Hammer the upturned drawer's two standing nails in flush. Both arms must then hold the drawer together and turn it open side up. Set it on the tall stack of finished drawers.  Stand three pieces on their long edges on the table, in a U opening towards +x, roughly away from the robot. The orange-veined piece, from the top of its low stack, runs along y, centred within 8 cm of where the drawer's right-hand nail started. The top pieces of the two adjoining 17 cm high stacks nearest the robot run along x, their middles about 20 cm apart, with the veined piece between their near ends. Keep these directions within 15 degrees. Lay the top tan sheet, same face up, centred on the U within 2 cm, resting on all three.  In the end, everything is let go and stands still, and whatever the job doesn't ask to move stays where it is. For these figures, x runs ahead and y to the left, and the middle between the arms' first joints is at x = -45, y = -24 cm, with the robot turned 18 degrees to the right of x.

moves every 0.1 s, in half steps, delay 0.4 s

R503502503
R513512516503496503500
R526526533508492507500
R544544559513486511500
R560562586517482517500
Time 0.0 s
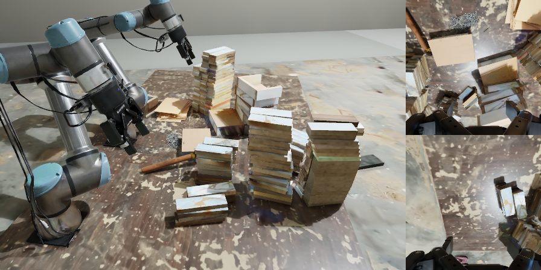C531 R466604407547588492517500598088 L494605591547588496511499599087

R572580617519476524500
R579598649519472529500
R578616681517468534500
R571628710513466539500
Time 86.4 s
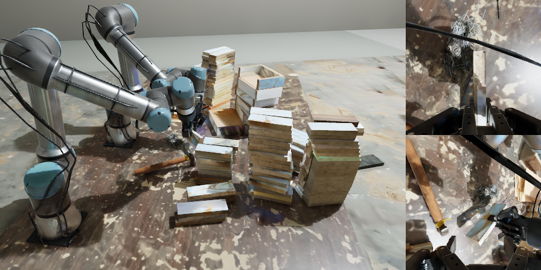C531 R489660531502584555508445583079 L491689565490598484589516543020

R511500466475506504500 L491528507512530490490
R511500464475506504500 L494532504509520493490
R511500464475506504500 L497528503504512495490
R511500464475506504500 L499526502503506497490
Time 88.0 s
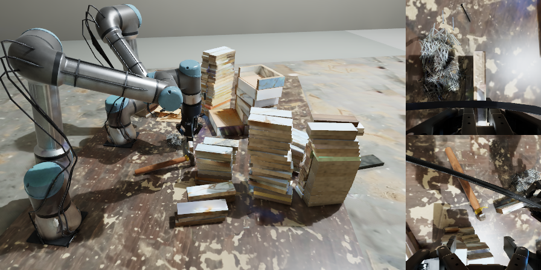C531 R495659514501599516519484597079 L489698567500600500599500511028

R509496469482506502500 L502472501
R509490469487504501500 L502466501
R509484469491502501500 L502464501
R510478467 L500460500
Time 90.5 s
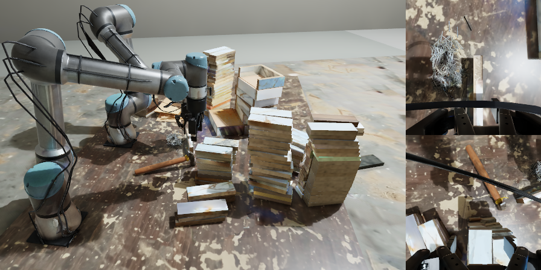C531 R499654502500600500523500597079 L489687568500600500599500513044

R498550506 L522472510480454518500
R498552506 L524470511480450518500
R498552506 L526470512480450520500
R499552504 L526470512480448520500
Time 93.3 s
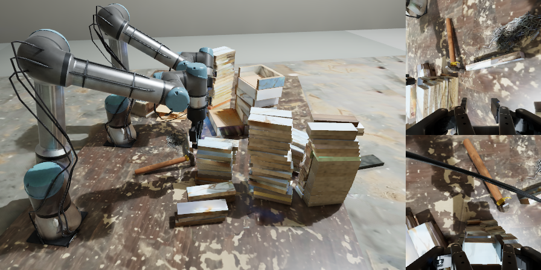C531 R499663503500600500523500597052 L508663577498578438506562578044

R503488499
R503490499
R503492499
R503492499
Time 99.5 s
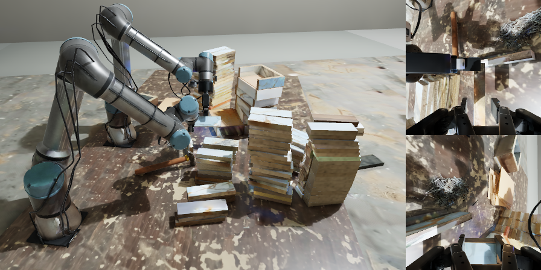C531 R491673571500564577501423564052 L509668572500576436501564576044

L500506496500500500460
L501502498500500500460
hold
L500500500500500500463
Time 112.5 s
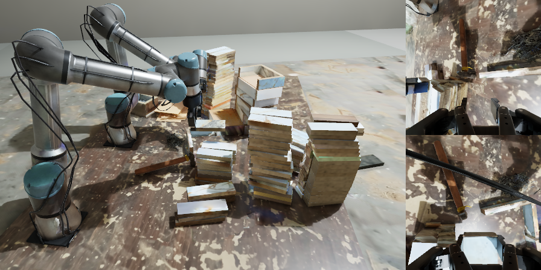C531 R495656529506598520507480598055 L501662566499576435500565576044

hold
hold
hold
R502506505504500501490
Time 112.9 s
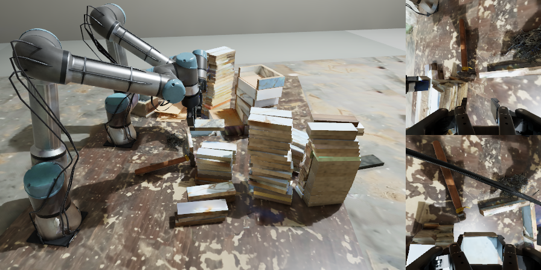C531 R494656530506598520506479598055 L501662566500576435500565576044

R502520522512500502490
R503538548525500503490
R502558573540498502490
R498572597552498503490
R490578614563496502490
R479574618570494503490
R467562616574492502490
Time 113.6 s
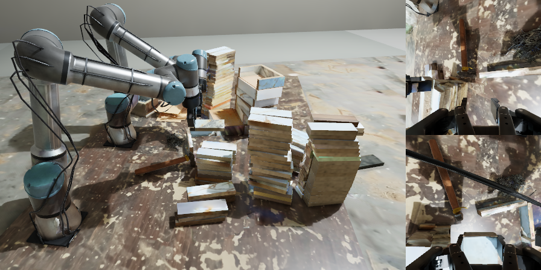C531 R495658533506597525506475597055 L501662566500576435500565576044

R456548605572490501490
R450532588568490502490
R451520569558490500490
R458510548543492499490
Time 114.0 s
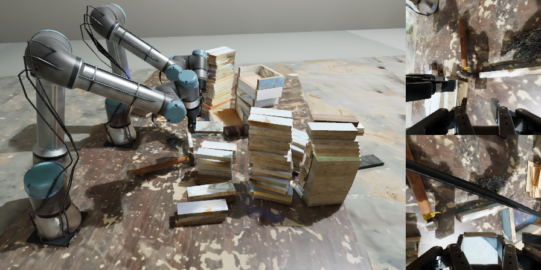C531 R494668547504586551504449586055 L501662566500576435500565576044

R470504529528494500490
R481502516517496500490
R491500507508498501490
R495500502
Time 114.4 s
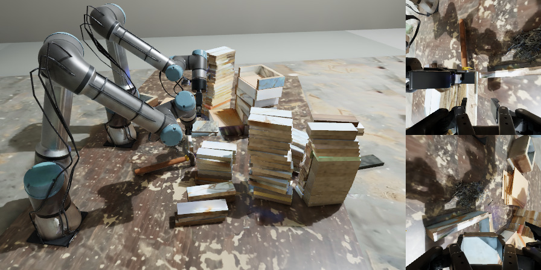C531 R489672557502571570502430571055 L501662566500576435500565576044

hold
hold
hold
hold
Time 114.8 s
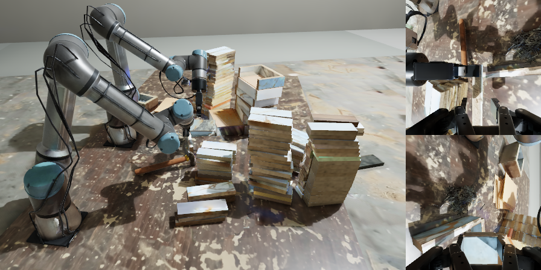C531 R486672560500565576500424565055 L501662566500576435500565576044

hold
L500506496
L501510492
L499518485
L501524481
L500530477
L499532474
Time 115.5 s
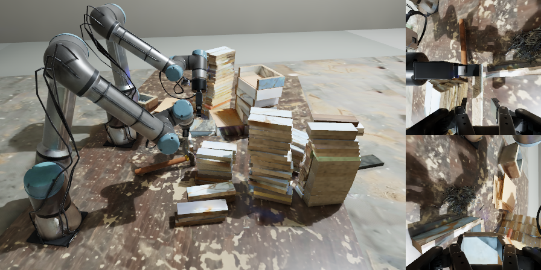C531 R486672560500564576500424564055 L501662565500576435500565576044

L499534474
L499534474
L498532476
L500530477
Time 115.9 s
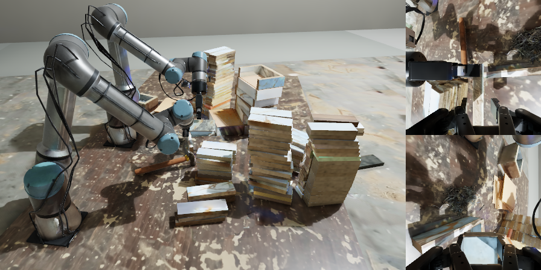C531 R486672560500564576500424564055 L501665563500576435500565576044

L500522483
L500516489
L500508494502500501460
L501504498502500501460
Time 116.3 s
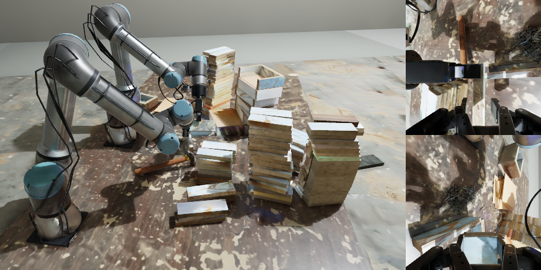C531 R486672560500565576500424565055 L501669560500576435500565576044

L500502500502500501460
hold
L499500502500500500464
L499500502500500500478
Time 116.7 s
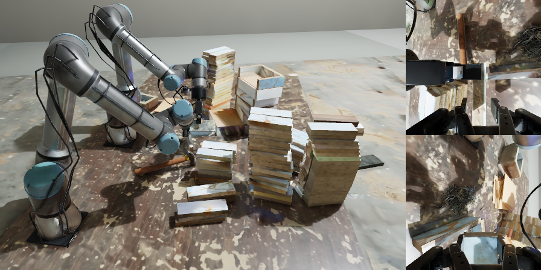C531 R486672560500565576500424565055 L501670558500576435500565576044

R500500500500500500522 L499498502500500500479
R500500500500500500522 L500498500500500500479
R500500500500500500522
R500500500500500500522
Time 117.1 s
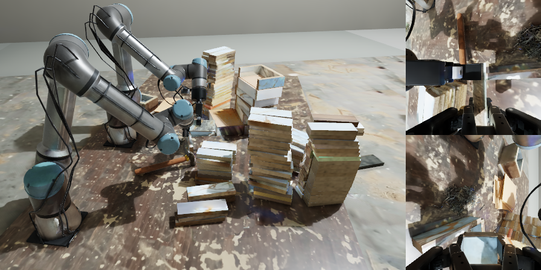C531 R486672560500565576500424565055 L501671558499577436500564577021

R500496494500500500521
R500490489500500500505
R501484481
R500476472
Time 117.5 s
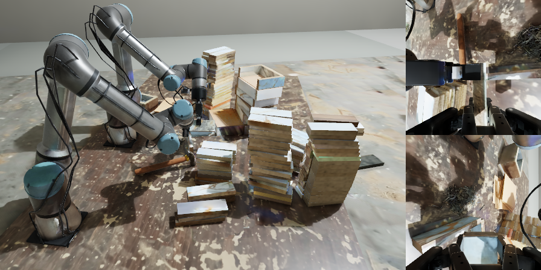C531 R486672560500565576500424565064 L500671558499577436500564577021

R498474465
R497474463
R496474460
R494476459
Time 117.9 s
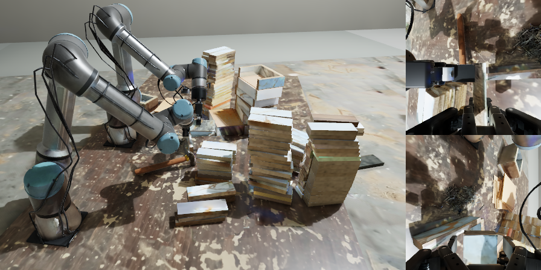C531 R486671558500564576500424564077 L500671558499577436500564577021

R492478459 L501504498504498500490
R491480456 L502506494508498501490
R489482455 L506510485519496501490
R487482455 L508514478529494502490
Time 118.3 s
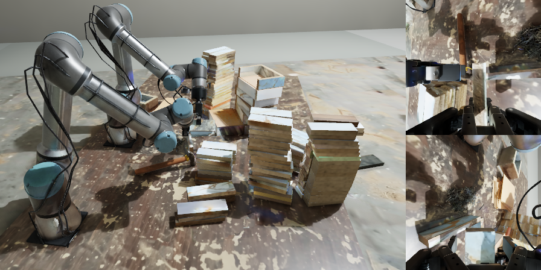C531 R486668555500564576500424564077 L501670558499577436500564577021

R487482455 L511516470535492503490
R487482455 L514518467542490503490
R487482455 L515518465544490503490
R486484456 L515520465545490504490
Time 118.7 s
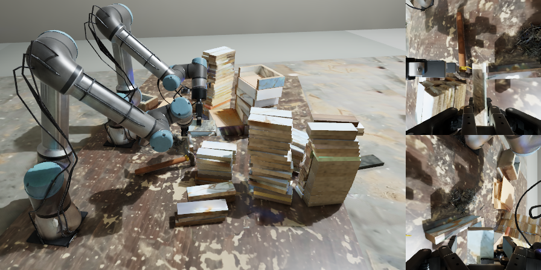C531 R485665549500564576500424564077 L501671557500580439499561580021

R486484456 L516520463545490504490
R487484455 L516520463548490503490
R487486455 L514518463548490503490
R487486455 L514520463548490503490
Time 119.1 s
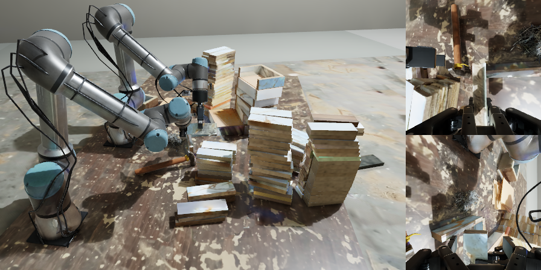C531 R484663544500565576500424564077 L503673554501588452496548587021

R487488455 L514520463548490503490
R487488455 L513520464548490503490
R487490455 L514522467544490503490
R487490455 L513524471539492504490
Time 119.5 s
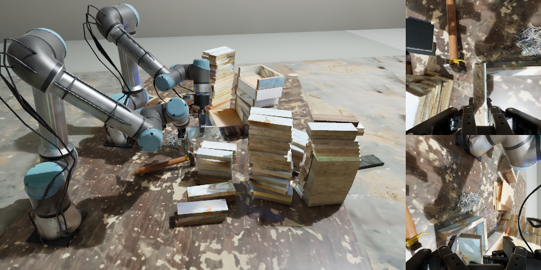C531 R482661538500565576500424565077 L505675549501596472490528595021

R488494459 L508532478529494502490
R490494464 L506538483523496502490
R491496467 L504544491515498501490
R492498471 L502546494510498502490
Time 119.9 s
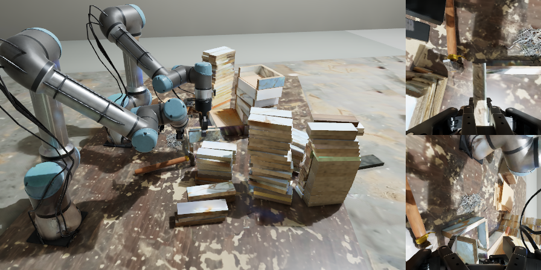C531 R481660533500565576500424565077 L507677544501600490486510599021

R492498471 L501548498
R491498473 L498550499
R491498473 L497552501
R493500474 L497552501
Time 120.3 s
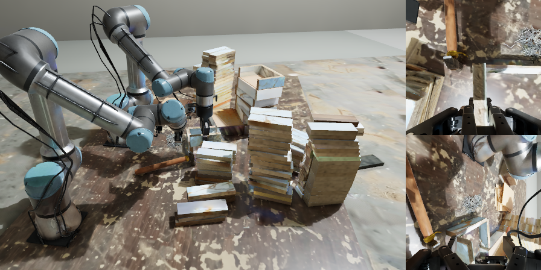C531 R480659529500565576500424565077 L507681543500600498484502599021

R493500474 L497552501
R493500474 L497552501
R493500474 L497552503
R490500475 L497552503
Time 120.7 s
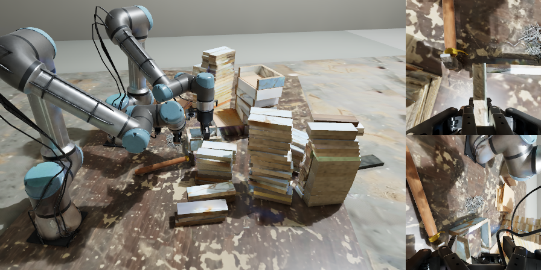C531 R479659526500565576500424565077 L508686542500600500484500599021

R490500475 L497546503
R490500475 L497538503
R493500474 L499530504
R493500474 L499522502
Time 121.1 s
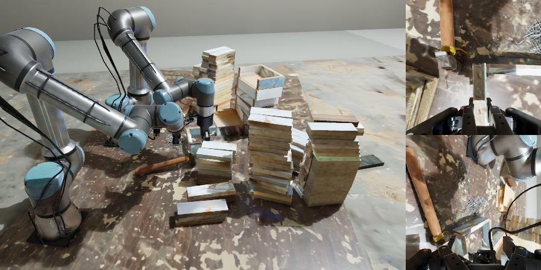C531 R478659523500565576500424565077 L508692542500600500484500599021

R493500474 L499518502
R493502474 L499514502
R491502473 L497512503
R491502473 L497510503
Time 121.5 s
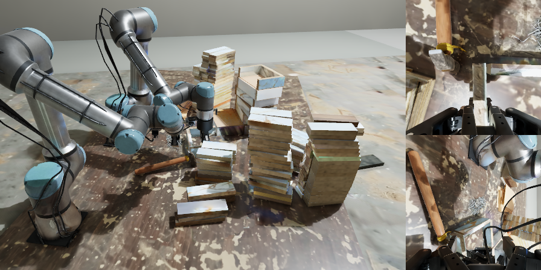C531 R478658520500564576500424564077 L508696542500600500484500599021

R491502473 L497506503500502500523
R491500473 L497506503500502500523
R493500474 L497504503500502500523
R493500474 L497504503500500500523
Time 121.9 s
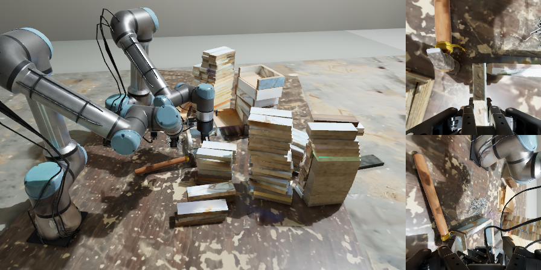C531 R477658517500564576500424564077 L508698542500600500484500599021

R493500474 L499496502502500501522
R491502473 L499488502502500501508
R491500473 L500480500
R490498471 L503472499
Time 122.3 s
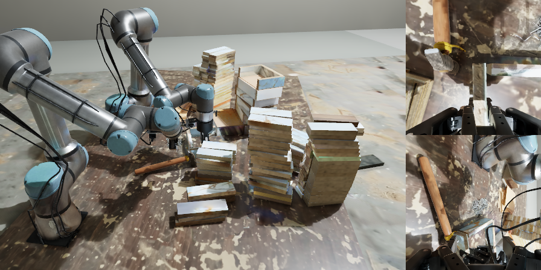C531 R476658514500564576500424564077 L507698542500600500484500599036

R492496471 L503468499
R490488471 L503464499
R490482469 L501460498
R489476466 L501456498
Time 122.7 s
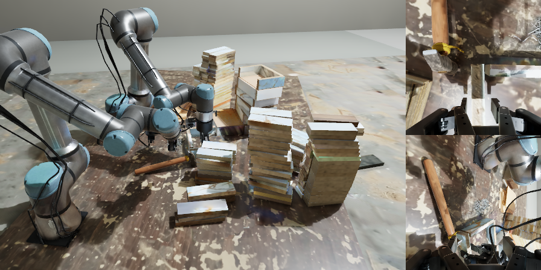C531 R475658510500564576500424564077 L507698543500600500484500599044

R492472465 L501454498
R491472467 L501456498
R492474469 L503460499
R493480478 L503470499
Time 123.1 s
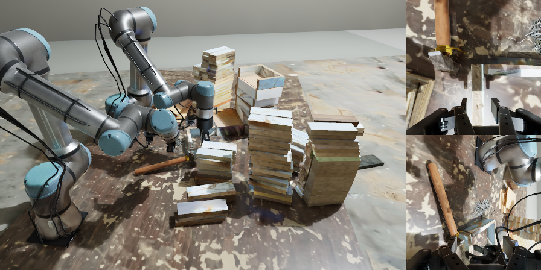C531 R474657507500564576500424564077 L507694543500600501484499599044

R495488485 L503478499
R496492492 L503486499
R498496495 L503492499
L501494498
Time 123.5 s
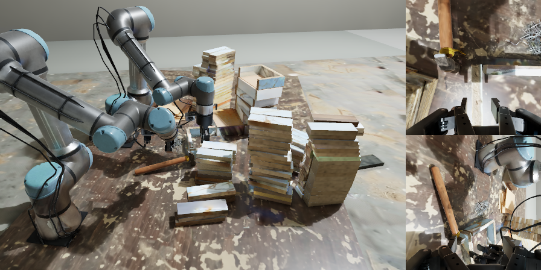C531 R473654504500564576500424564077 L507690543500600501484499599044

L501494498
L501496498
L501496498
hold
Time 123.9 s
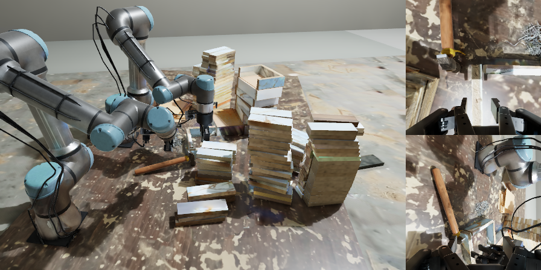C531 R473653502500564576500424564077 L507688543500600501484499599044

hold
hold
hold
hold
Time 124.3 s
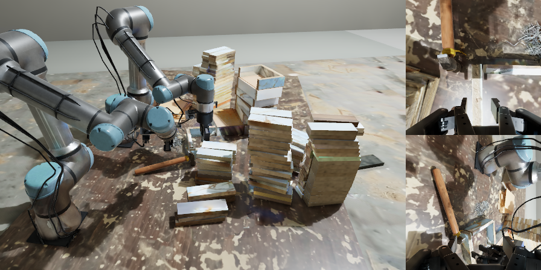C531 R473653502500564576500424564077 L507687543500600500484500599044

L502500507498496499500
L507494528498486499500
L515484563496472499500
L521474604496452500500
L524462648494432500500
L520450691492414499500
L510442730490396498500
L494432762488380498500
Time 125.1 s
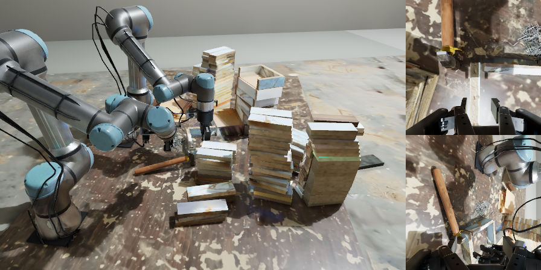C531 R473653502500565576500424565077 L508686545500600500479500598044

L487448711492402499500
L468444727490392498500
L444440742490382498500
L449452694490406498500
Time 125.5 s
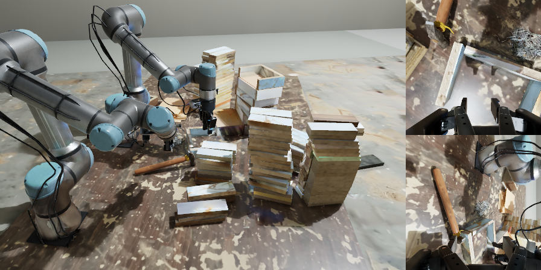C531 R473653502500565576500424565077 L511680570502600496444504582044

L423444717488390498500
L395440730489378496500
L410452684491402496500
L381446699489386496500
